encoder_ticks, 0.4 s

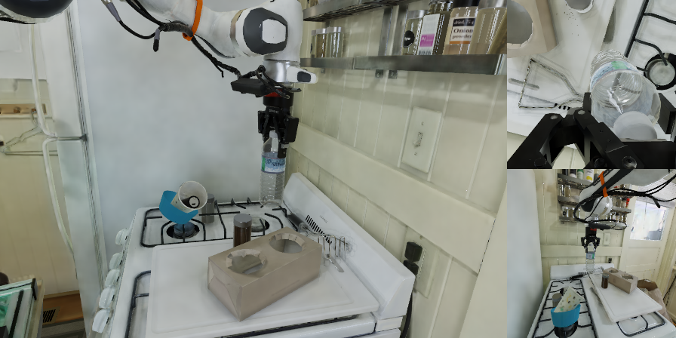R joints 10 22 1 -86 -2 106 7, 654 115 295, -2 -3 -100, -6 100 -3, 60. Camera 253 -545 510, 44 84 -32, 89 -45 5
2158,2295,2058,1070,2030,3253,2123,60

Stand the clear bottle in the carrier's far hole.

2113,2213,2042,975,2052,3283,2040,21
